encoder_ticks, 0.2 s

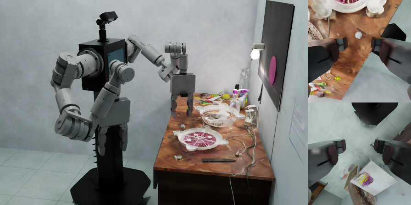R joints 154 -48 -106 -106 90 150 -85, 269 -444 93, -10 2 -99, 68 73 -5, 101. L joints -147 -100 146 -88 -50 122 -20, 478 131 91, 0 1 -100, -85 -53 0, 91. Camera 947 -1678 862, -32 88 -34, 94 34 0
3796,1504,837,838,3070,3751,1081,101,379,911,3714,1043,1480,3437,1821,91

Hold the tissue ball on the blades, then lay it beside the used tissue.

3796,1504,837,838,3070,3751,1081,101,390,913,3725,1054,1493,3418,1834,92
